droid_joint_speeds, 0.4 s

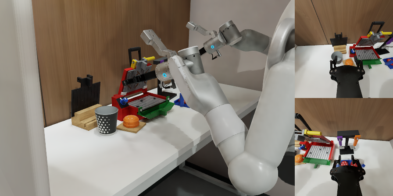R joints 49 45 -46 -109 100 44 -62, 571 -177 193, 79 9 -60, 12 -99 1, 43. L joints -6 20 6 -130 -41 60 29, 508 227 207, 93 -4 -37, -4 -100 0, 70. Camera -152 909 467, 62 -71 -32, -75 -66 0

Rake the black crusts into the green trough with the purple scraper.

[0.39, -0.32, -0.18, 0.60, 0.26, 0.29, -0.02, 0.40, 0.00, 0.00, 0.00, 0.00, 0.00, 0.00, 0.00, 0.00]
